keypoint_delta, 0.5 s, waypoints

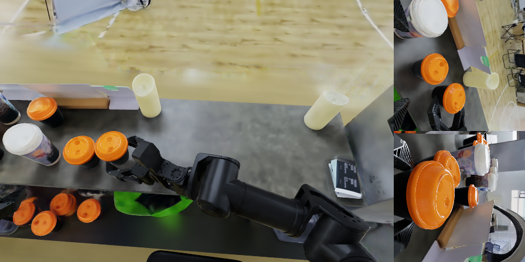R -246 606 268, -84 29 46, 48 0 88, 69. L -408 494 163, 40 57 71, 87 0 -49, 95. Camera 665, 0 87 49, 100 0 0

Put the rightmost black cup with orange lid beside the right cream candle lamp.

R515399477524497578561497538
